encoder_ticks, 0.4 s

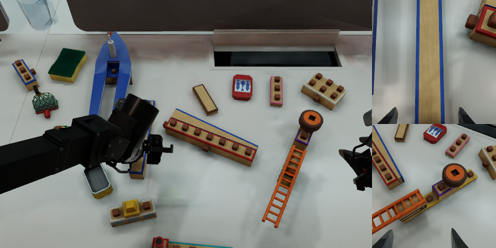R joints -20 67 53 -37 -38 -38, 324 -306 188, 65 40 -65, 53 -85 0, 51. L joints -33 103 68 -26 -16 -25, 384 112 62, 49 -1 -87, -5 -100 -1, 52. Camera -3 -8 719, 57 2 -82, 3 -100 0
1817,2813,2656,1629,1621,1610,51,1674,3223,2826,1755,1864,1760,52

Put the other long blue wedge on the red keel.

1817,2814,2656,1629,1620,1610,52,1692,3286,2837,1816,1877,1778,52
